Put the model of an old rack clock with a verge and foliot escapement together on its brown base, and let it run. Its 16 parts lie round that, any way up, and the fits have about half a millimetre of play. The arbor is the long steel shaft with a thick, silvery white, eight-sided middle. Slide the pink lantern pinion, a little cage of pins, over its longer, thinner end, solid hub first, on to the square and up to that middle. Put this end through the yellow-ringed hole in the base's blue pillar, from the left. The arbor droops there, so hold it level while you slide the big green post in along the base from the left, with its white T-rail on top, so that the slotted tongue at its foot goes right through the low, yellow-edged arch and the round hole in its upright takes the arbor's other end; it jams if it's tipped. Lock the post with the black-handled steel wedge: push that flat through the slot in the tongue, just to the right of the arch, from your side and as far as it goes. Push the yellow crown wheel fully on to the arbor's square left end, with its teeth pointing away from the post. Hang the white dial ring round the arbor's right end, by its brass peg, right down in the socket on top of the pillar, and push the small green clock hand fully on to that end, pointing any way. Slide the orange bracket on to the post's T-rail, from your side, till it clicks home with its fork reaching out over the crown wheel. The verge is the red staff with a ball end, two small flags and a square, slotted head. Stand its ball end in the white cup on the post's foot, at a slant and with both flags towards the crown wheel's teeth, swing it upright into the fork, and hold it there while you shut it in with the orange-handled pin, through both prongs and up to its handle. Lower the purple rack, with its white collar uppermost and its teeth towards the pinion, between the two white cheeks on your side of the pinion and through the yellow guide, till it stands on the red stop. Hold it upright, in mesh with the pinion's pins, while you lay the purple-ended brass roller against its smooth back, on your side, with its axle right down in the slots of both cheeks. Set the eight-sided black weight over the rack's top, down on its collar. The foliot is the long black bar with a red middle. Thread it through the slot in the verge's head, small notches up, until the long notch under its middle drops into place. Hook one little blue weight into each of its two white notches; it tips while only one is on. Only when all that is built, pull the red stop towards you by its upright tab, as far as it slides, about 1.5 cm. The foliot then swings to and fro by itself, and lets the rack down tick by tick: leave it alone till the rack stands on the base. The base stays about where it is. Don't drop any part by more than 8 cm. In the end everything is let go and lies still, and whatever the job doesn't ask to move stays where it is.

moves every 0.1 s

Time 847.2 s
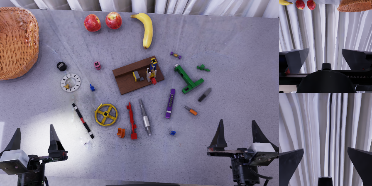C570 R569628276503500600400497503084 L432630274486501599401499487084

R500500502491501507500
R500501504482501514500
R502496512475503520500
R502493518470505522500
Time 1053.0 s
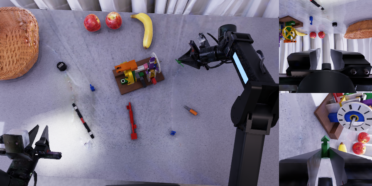C570 R543674348422561517445422531014 L429645277505540592400498506025

R473484504469524514490
R474485503471521512490
R475484504475519511490
R477486500482513507490
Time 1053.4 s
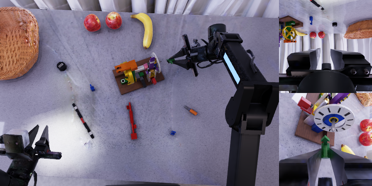C570 R533673347420558514466436569014 L429645277505540592400498506025

R479489497488508504490
R488490500495504502490
R496491503
R501492505
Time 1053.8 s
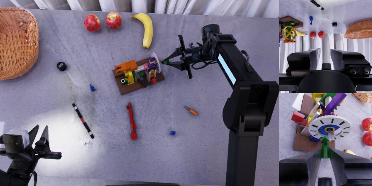C570 R528672345419558512471443576014 L429645277505540592400498506025

R502492505503501501490
R502492505503501501490
R502491505503500501490
R501493504
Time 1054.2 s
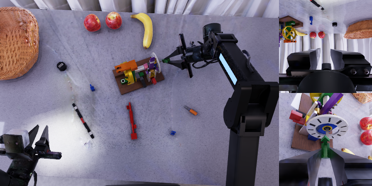C570 R529670346419557514471441576014 L429645277505540592400498506025

R500496501
hold
hold
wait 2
R498499501501501499490
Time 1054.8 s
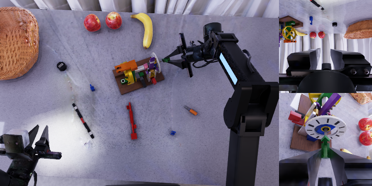C570 R529670346419557514472441576014 L429645277505540592400498506025

R496499501
R494500501502501498490
R493501500
R494501500
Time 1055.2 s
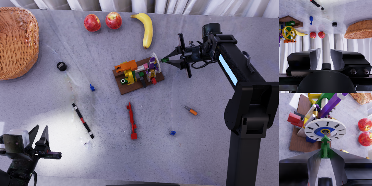C570 R528670346419557515472440575014 L429645277505540592400498506025

R495501500
R494502499
R494501499
R494501499
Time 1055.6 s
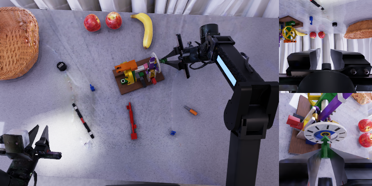C570 R526670345420557516472440575014 L429645277505540592400498506025

R492501498
R494500499
R494500499
R494500499
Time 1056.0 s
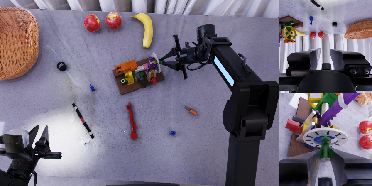C570 R523670344420558515471440575014 L429645277505540592400498506025

R494500499
R494500499
R494500499
R493500499
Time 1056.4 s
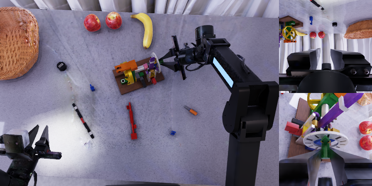C570 R522670344420558516472440575014 L429645277505540592400498506025

R494500499
R493500498
R493500497
R493500498
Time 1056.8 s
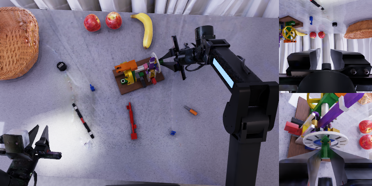C570 R522670344421558517472440575014 L429645277505540592400498506025

R493500498
R493500498
R493500497
R493500497
R493500498
R494500498
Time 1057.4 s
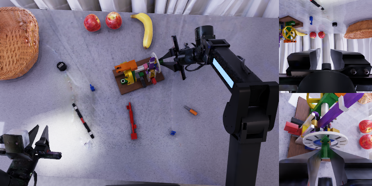C570 R522670344421559517472440575014 L429645277505540592400498506025

R496500498
R498500499500500501490
R498500499500500501514
R498500499500499501510
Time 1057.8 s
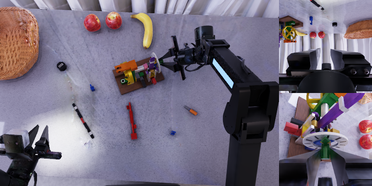C570 R521670344420558517472440575020 L429645277505540592400498506025

R498500500500499500507
R506502502
R507503502
R507504502
R515498497 L494496509494497498500
